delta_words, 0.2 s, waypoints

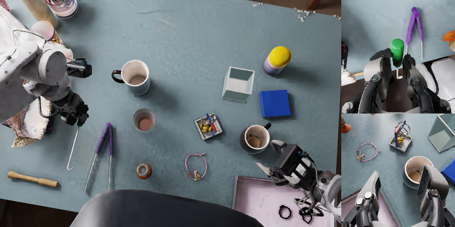R 248 887 102, -69 50 53, 61 1 79, 61. L -254 927 209, 15 95 -27, 94 -21 -25, 14. Camera 1039, 0 97 23, 100 0 0

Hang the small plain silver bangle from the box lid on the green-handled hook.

R right 0 open 1 L left 10 down 36 near 11 tipnear 3 ccw 3 tipleft 5 close 14
